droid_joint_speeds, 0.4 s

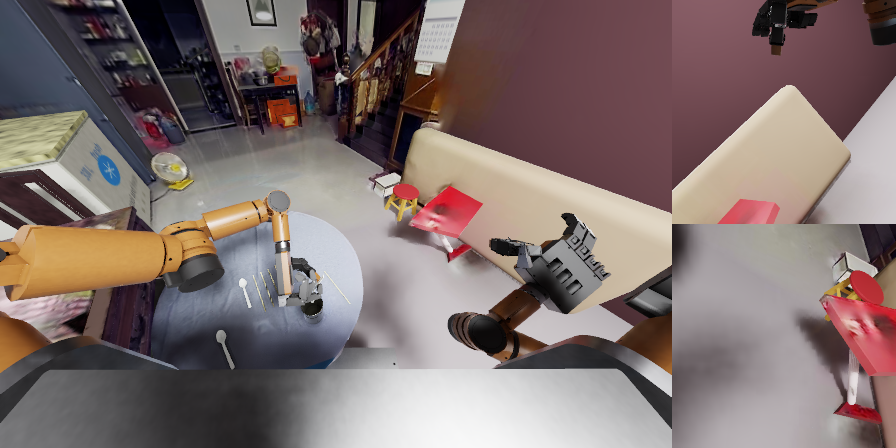R joints 86 -96 52 95 -117 -120 -71, 449 -543 362, 79 1 -62, 0 100 2, 150, tips -94 -46 167, -184 -207 115, -161 -231 111, -37 -90 43, -19 -109 35. L joints -136 -99 118 -41 113 -109 23, 399 45 213, 23 -92 -32, -97 -24 1, 0, tips -101 87 135, -90 101 132, -44 75 94, -37 91 43, -18 109 35. Torso joints 436. Base. Camera 95 -1 805, 71 0 -71, 0 -100 0

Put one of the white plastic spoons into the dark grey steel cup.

[0.00, 0.00, 0.00, 0.00, 0.00, 0.00, 0.00, 0.00, 0.000, 0.000, 0.000, 0.000, 0.000, 0.000, 0.000, 0.000, 0.000, 0.000, 0.000, 0.000, 0.000, 0.000, 0.000, 0.05, 0.05, 0.20, 0.07, -0.13, 0.16, 0.10, 1.00, 0.000, 0.000, 0.000, 0.000, 0.000, 0.000, 0.000, 0.000, 0.000, 0.000, 0.000, 0.000, 0.000, 0.000, 0.000, 0.000, 0.000, 0.000, 0.000]
